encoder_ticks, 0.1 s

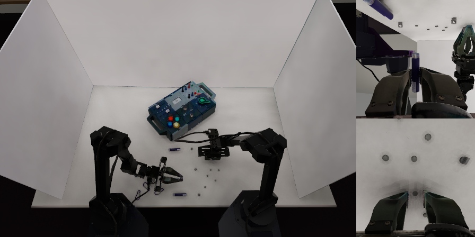R joints 24 18 44 14 24 12, 266 -146 13, 0 12 -99, 1 99 12, 21. L joints -22 29 61 -103 75 -1, 144 10 106, -17 -95 -25, 98 -18 0, 12. Camera -127 5 1078, 51 0 -86, -3 -100 -2
2316,2254,2550,2202,2325,2188,21,1798,2381,2742,874,2906,2037,12

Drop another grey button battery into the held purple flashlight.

2316,2255,2550,2202,2325,2185,4,1798,2381,2742,874,2906,2037,0
